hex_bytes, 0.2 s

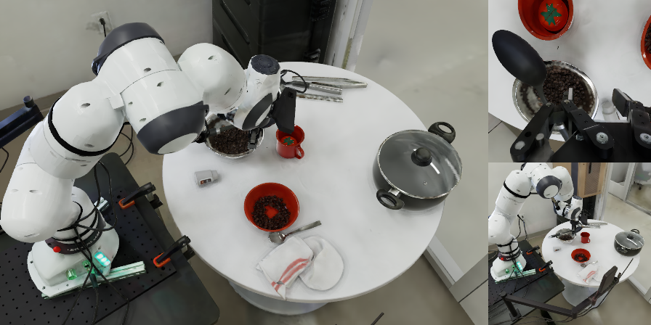R 27 1120 826, -6 99 10, -12 9 -99, 58. Camera 1272, 0 83 55, 100 0 0

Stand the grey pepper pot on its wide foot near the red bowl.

6E38B78468457BC711560
